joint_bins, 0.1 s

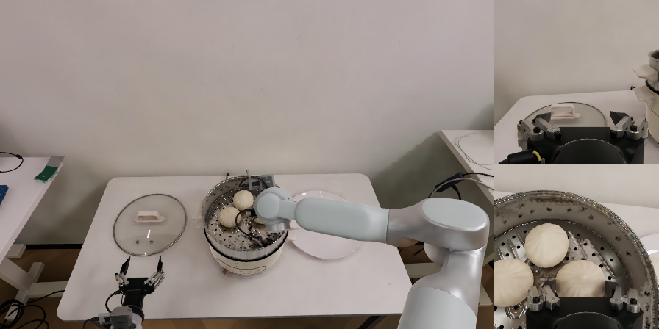R joints 21 53 -73 100 131 -17 59, 567 -90 168, 50 6 -86, 12 -99 0, 70. L joints 102 -84 -33 -120 -5 4 -4, 413 272 165, 97 7 -24, 5 -100 -6, 90. Camera 13 -37 1001, 68 0 -73, -1 -100 0

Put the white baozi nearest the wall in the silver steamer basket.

128 128 128 128 128 126 127 255 128 128 128 128 128 128 128 255
